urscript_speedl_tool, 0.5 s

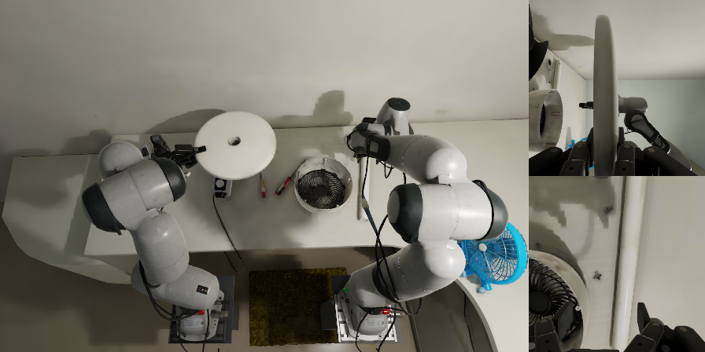R 402 1095 635, 0 100 0, 99 0 -12, 72. L -242 950 601, 96 -7 27, -7 -100 -2, 25. Camera 1275, -2 89 46, 100 2 0

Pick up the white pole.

speedl(in_tool([0.049, 0.060, 0.164, 0.01, 0.00, 0.13]), a=5) # right
rq_move(49) # right
speedl(in_tool([0.009, -0.001, -0.258, 0.05, 0.56, 0.01]), a=5) # left
rq_move(255) # left
